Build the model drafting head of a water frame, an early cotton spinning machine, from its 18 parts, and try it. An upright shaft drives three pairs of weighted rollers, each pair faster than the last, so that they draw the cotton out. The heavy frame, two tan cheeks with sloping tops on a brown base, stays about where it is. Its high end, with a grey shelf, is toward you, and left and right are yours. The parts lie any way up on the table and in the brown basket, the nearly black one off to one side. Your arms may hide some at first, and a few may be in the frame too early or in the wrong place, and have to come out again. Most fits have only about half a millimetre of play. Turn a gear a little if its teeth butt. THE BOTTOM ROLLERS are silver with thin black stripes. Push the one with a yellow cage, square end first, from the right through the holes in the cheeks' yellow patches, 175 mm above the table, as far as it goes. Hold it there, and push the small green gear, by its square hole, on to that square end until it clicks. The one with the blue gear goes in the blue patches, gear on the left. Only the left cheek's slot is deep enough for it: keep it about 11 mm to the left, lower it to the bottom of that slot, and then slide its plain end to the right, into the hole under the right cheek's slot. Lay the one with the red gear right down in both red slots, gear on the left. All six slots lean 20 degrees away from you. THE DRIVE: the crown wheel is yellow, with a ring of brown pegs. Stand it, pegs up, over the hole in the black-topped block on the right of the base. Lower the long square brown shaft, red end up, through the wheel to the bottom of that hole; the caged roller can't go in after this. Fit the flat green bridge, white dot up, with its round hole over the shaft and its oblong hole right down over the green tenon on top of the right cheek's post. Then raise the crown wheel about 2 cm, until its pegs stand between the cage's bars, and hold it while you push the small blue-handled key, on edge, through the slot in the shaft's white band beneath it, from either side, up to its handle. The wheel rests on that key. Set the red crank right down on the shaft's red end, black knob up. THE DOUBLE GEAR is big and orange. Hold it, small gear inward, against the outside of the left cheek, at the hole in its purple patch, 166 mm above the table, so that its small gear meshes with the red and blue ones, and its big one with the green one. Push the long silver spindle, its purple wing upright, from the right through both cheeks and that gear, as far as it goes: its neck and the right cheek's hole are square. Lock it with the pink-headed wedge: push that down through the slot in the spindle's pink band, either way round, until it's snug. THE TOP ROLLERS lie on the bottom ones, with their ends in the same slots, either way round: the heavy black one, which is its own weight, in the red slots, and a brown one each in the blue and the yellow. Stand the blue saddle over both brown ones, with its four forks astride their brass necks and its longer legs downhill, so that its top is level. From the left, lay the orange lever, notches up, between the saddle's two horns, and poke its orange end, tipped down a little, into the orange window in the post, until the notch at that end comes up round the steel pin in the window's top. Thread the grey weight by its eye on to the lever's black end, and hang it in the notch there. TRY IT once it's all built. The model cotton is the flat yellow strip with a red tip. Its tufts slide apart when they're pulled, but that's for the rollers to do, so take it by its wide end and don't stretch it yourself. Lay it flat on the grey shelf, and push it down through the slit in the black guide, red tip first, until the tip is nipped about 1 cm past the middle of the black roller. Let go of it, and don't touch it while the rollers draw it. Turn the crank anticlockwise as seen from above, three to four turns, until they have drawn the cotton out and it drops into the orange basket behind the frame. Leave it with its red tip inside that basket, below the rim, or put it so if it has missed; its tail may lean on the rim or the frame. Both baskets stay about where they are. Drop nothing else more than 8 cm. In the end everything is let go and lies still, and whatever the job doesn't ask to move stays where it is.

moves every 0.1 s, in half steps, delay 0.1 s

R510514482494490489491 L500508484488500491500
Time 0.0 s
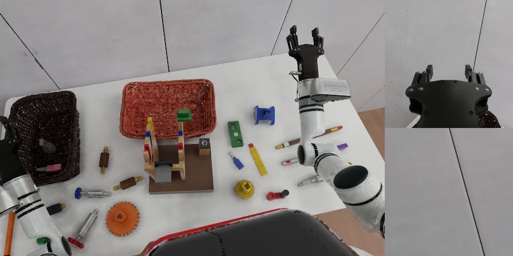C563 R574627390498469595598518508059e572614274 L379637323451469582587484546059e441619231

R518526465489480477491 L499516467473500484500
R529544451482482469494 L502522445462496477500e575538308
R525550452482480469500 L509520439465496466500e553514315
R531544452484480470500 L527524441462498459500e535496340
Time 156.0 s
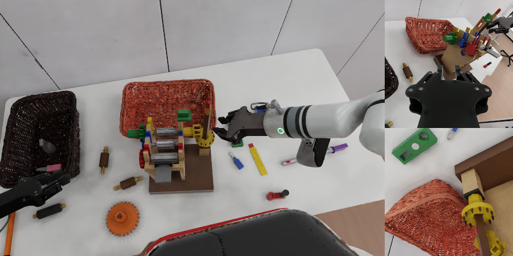C563 R515639323437571532454500411025e610601271 L431637291567543560574454451023e404592199

R526540514488528491526
R528552514486530489518
R525550518486530489500
R524552520484532488500
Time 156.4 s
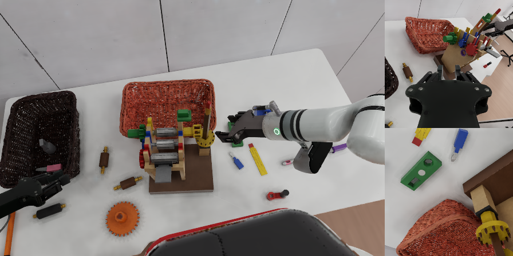C563 R521648326450578538435495424050e606603272 L431637291567543560574454451023e404592199

R520552519484532488500
R520554519484530488500
R520554519486530489500
R520556519486532489500
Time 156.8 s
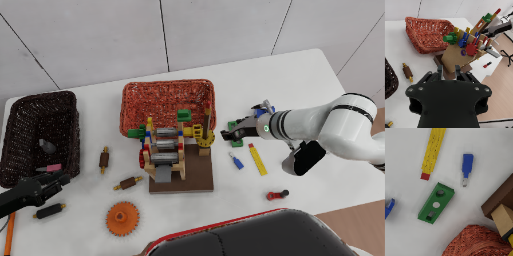C563 R527659331466586539419494442050e598606275 L431637291567543560574454451023e404592199

R517556518484532488500
R516558520484532488500
R514558520484530488500
R513556517486528491500
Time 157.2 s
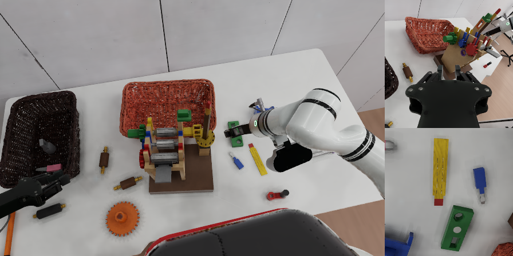C563 R532671335482592535407496464050e589608278 L431637291567543560574454451023e404592199

R509548516488524491500
R505540515491520494500
R499530512493514496500
R500524510495512497500
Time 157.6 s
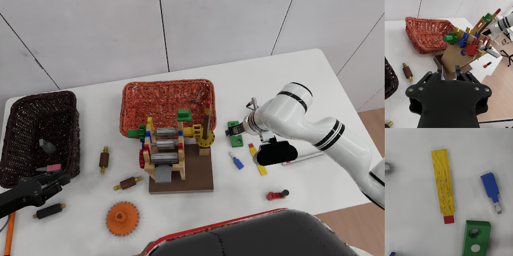C563 R534680338492595530402498479050e582608281 L431637291567543560574454451023e404592199

R500518510497510497500
R498516508497508497500
R499514506497506497500
R499512506497506497500
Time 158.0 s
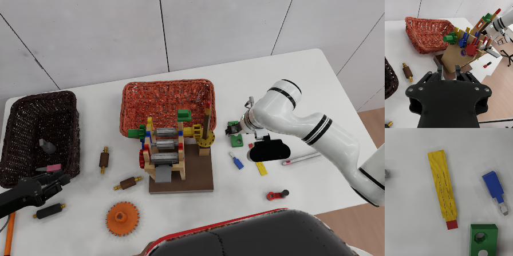C563 R535683340496596527401500486050e578607282 L431637291567543560574454451023e404592199

R499512506498506500500
R499512506498506500500
R500510502
R498504502
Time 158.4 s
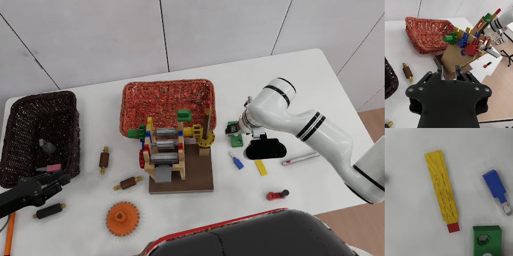C563 R535686341498597526401500489050e576606283 L431637291567543560574454451023e404592199

Re501492506
Re501492506
hold
hold
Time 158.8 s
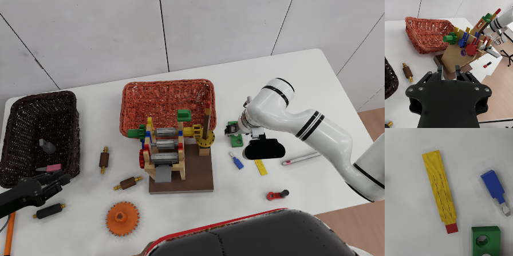C563 R535686341498597526401500490050e576606284 L431637291567543560574454451023e404592199

hold
hold
R499516504
R498528508
R498528508
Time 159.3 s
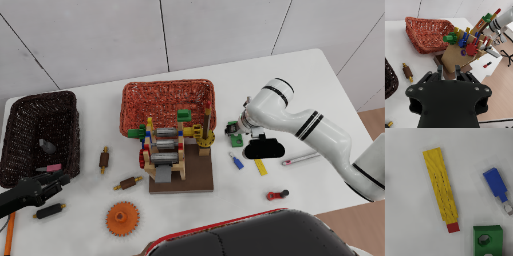C563 R535688342498597526401500490050e576606284 L431637291567543560574454451023e404592199

R496522507
R497518505
R497516503
R497514503
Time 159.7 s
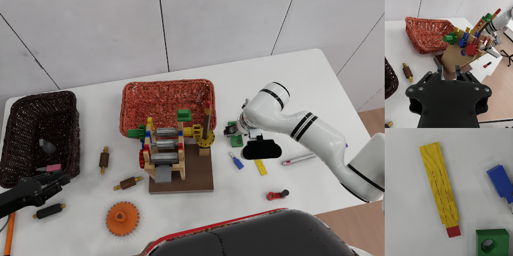C563 R535693343498597526401500490050e574606284 L431637291567543560574454451023e404592199

R499514504
R499514506e496490509
R499512504e498490510
R501502506500500500460
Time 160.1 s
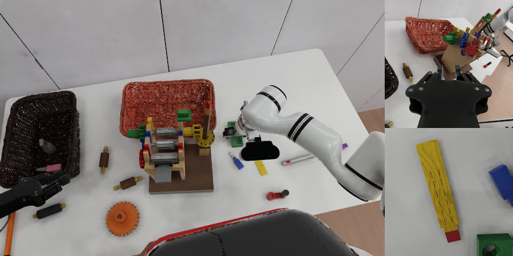C563 R535695343498597525401500489050e573606284 L431637291567543560574454451023e404592199

R502500502500500498460
R500500502500498500460
R500500500500498500465
R500500500500500500465
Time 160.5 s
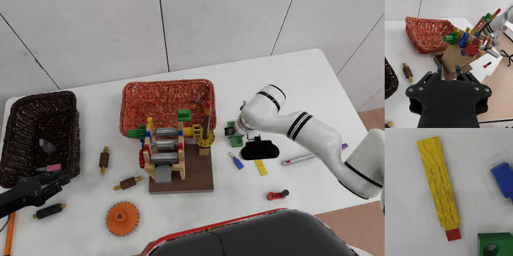C563 R535696344498597525401501489035e572605285 L431637291567543560574454451023e404592199

R502500500500502500465
R500500500
R500500500
hold
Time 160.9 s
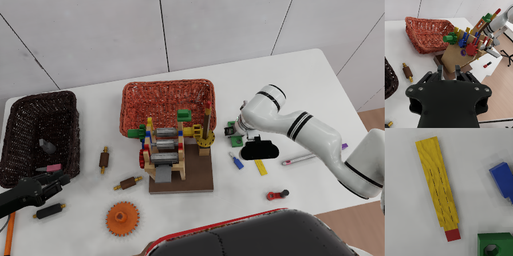C563 R535696344498597525401501489035e573604285 L431637291567543560574454451023e404592199

hold
R500472500
R500446502
R495416511502490500490
R497400514502484500490
R492386519502478500490
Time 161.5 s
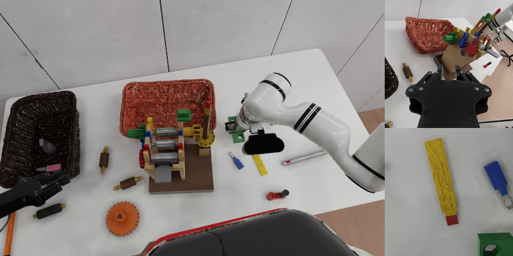C563 R534681344497597525401501483035e576600288 L431637291567543560574454451023e404592199

R490384518500472500490
R482380517502470502490
R480380514502468502490
R477382509502466500490
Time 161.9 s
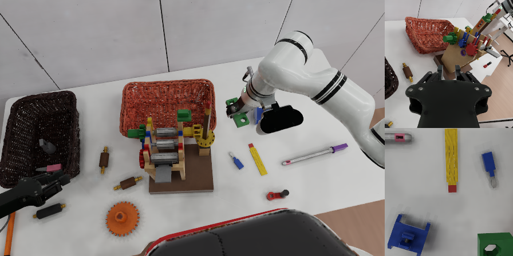C563 R531658346491597523408500462035e578590295 L431637291567543560574454451023e404592199

R476382507502464500490
R471388502502462500490
R473394500500464500490
R470402495500464502490
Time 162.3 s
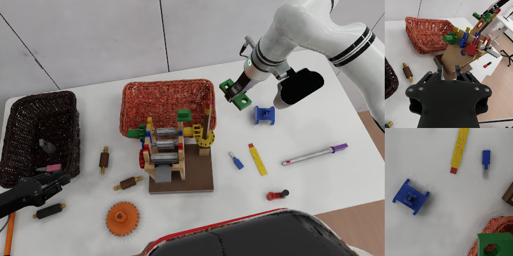C563 R526637346486597520422501438035e576577300 L431637291567543560574454451023e404592199

R469408493502464502490
R466420486502462502490
R465428482500462502490
R464440478500464502490
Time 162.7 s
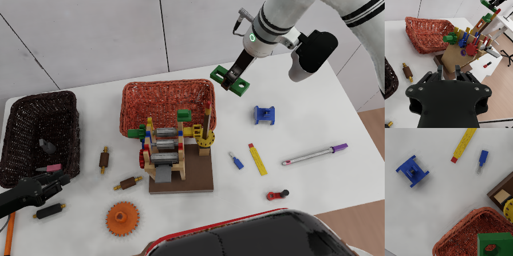C563 R520621344480597515442500419035e572566302 L431637291567543560574454451023e404592199

R462446475500464502490
R462458469500462500490
R460464467500462500490
R457476462500462502490
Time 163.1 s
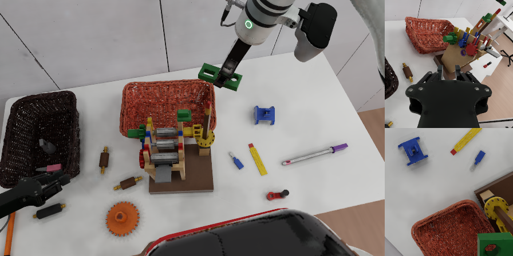C563 R513613338477597509466501406035e567559302 L431637291567543560574454451023e404592199

R458484458500462502490
R473492472500478502490
R477498476500482502490
R477502474500478500490
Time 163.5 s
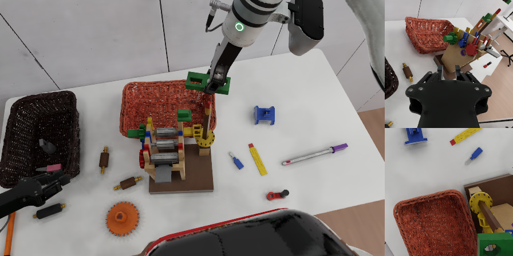C563 R507611332475597505485501401035e563557301 L431637291567543560574454451023e404592199

R474502470498478500490
R481506475498484500490
R485508482500490500490
R489508485500492500490
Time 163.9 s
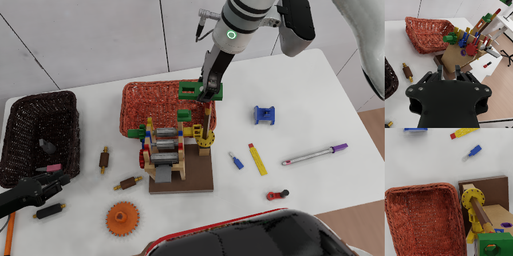C563 R503611328475597501497501400035e561558301 L431637291567543560574454451023e404592199

R489508485500492502490
R490508488500492502490e504498501
R490508488498492500490e504496501
R490504492500492500490
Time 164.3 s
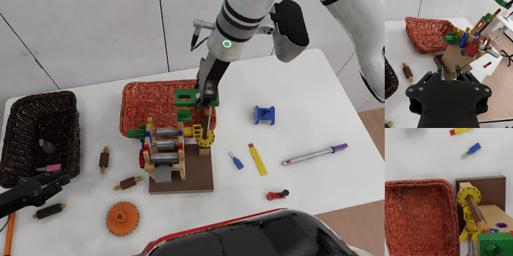C563 R502613325475597499502500400035e561558301 L431637291567543560574454451023e404592199

R491502494
R495502495
hold
hold
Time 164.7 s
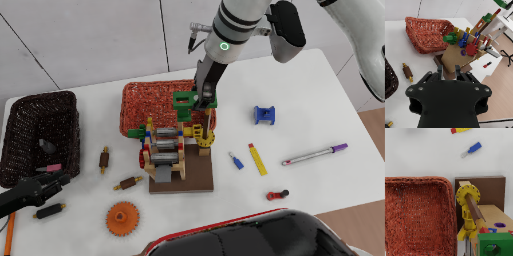C563 R501613325475597499504501400035e561558301 L431637291567543560574454451023e404592199

hold
R500508498500502502507
R500516500
R500518500
R500516500
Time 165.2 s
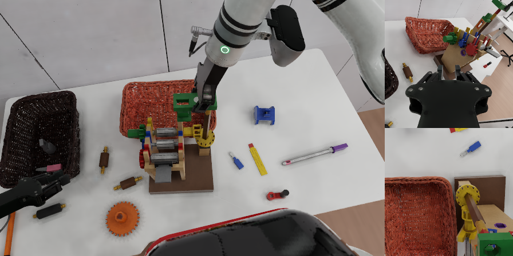C563 R501616324474597499504500400035e562560301 L431637291567543560574454451023e404592199

R500514500
R500514500
R500514502
R502514502
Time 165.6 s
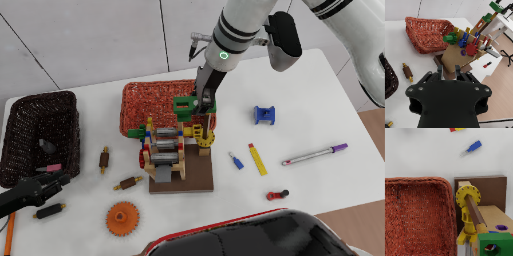C563 R501618324474597499503500400035e563562301 L431637291567543560574454451023e404592199

R501512504
R499512504
R500514502
R500516500
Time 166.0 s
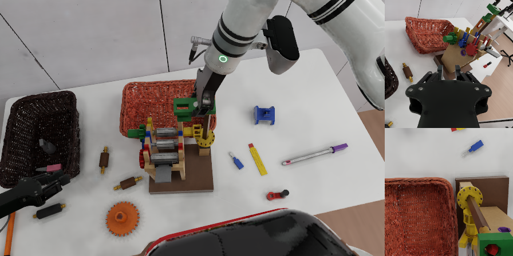C563 R501621325474597499504500400035e563563301 L431637291567543560574454451023e404592199

R500516500
R500516500
R500510500
hold
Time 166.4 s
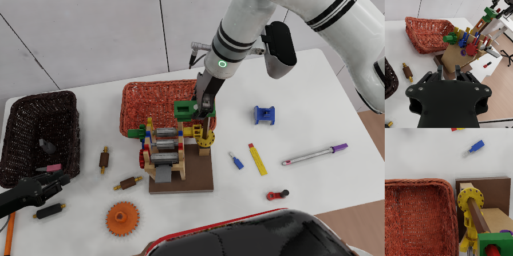C563 R501623325474597500503500400035e564565301 L431637291567543560574454451023e404592199

hold
hold
R500506500
R500512500
R500510500
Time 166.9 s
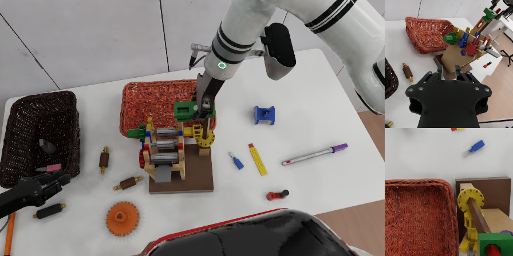C563 R501624325474597500503500400035e564566301 L431637291567543560574454451023e404592199

R500510500
R500512500
R500510500
hold
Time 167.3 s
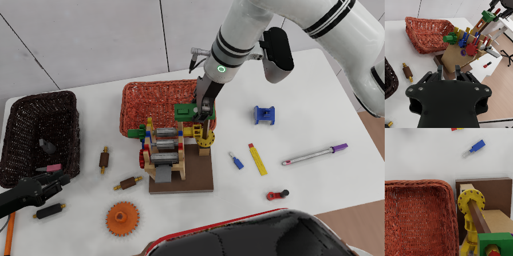C563 R501626325474597500503501400036e564567301 L431637291567543560574454451023e404592199

hold
hold
hold
R500502500500500500514
R500502500500500500514
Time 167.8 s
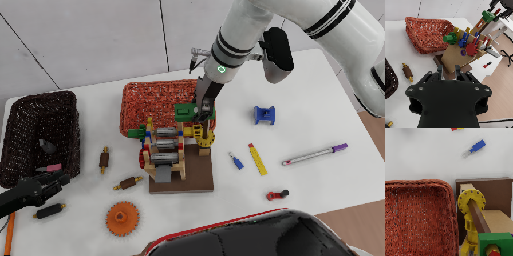C563 R501626325474597499503500400038e564567301 L431637291567543560574454451023e404592199

R500500500502500500510
hold
hold
hold
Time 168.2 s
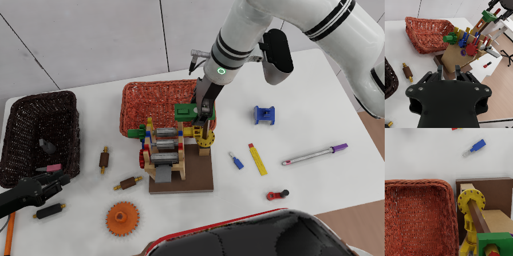C563 R501627325474597500504501400048e565567301 L431637291567543560574454451023e404592199

hold
R506480501
R510460500
R510448500
R512448501
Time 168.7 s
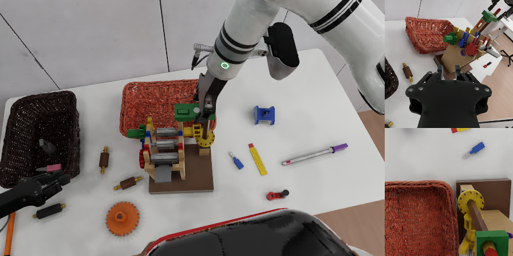C563 R503621325474597500503501400048e565565302 L431637291567543560574454451023e404592199

R508468500
R502488498
hold
hold
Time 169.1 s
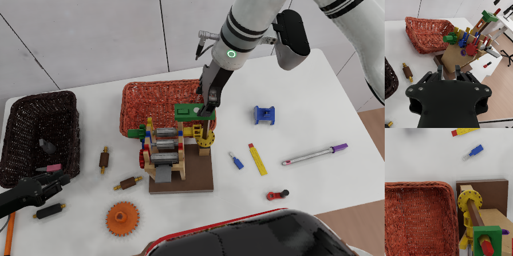C563 R504617325474597501503501400048e565561302 L431637291567543560574454451023e404592199

R515482495497516495483
R533468491495532493483
R539478490498536491489
R543500491496536491500
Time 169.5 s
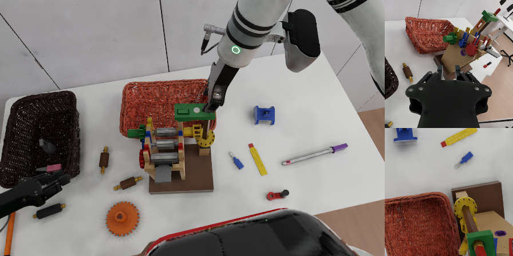C563 R509613323479598503484499401032e567560302 L431637291567543560574454451023e404592199

R545526490496534491500
R545540491496536491500e536514502
R541556491496532491500e537520500
R536560494497530493500
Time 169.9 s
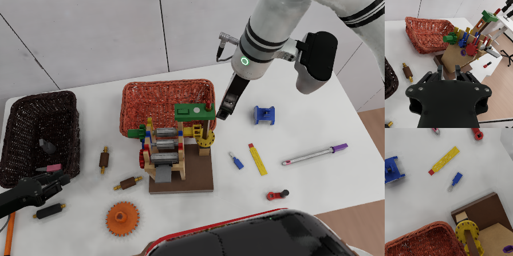C563 R517621321486599504459498409032e572563302 L431637291567543560574454451023e404592199

R528556494497524495500
R524560493497520495500
R522566493497520495500
R525572491495520495500
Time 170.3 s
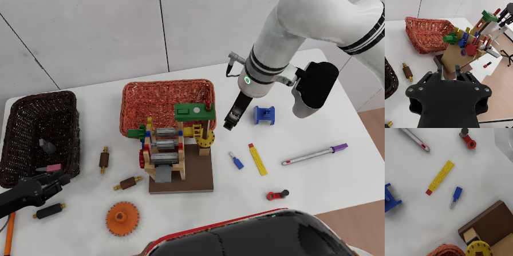C563 R523633321490599505444498417032e577570301 L431637291567543560574454451023e404592199

R516550493497514497500
R514550493498512498500
R515562495498514498500
R520574492497516495500
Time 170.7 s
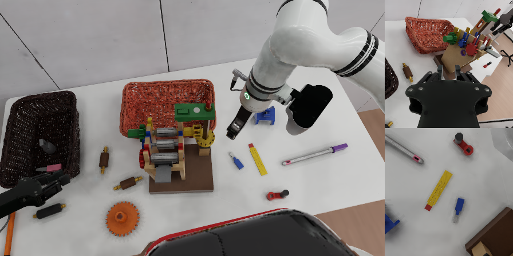C563 R527644320493600504435499424032e579576300 L431637291567543560574454451023e404592199

R511550494497512497500
R508550492498510498500
R513562495498514498500
R516574491497514497500
